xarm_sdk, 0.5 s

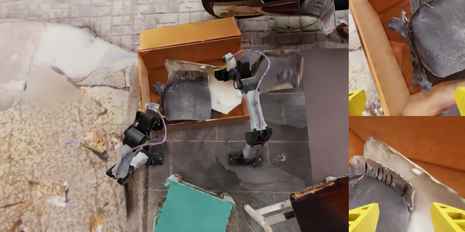R 479 -136 296, 52 59 -62, 51 -80 -33, 52. L 223 219 348, 60 -5 -80, -26 -96 -13, 89. Camera 13 11 1443, 18 8 -98, 1 -100 -8
right.set_servo_cartesian([479.4, -135.7, 295.7, -152.2, -45.6, 11.9])
right.set_gripper_position(467)
left.set_servo_cartesian([223.3, 219.1, 347.7, -170.9, -35.7, -20.5])
left.set_gripper_position(804)

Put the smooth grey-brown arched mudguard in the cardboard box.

right.set_servo_cartesian([414.4, -180.8, 303.0, -144.8, -34.8, 6.5])
right.set_gripper_position(468)
left.set_servo_cartesian([223.2, 219.0, 347.8, -170.9, -35.8, -20.6])
left.set_gripper_position(811)
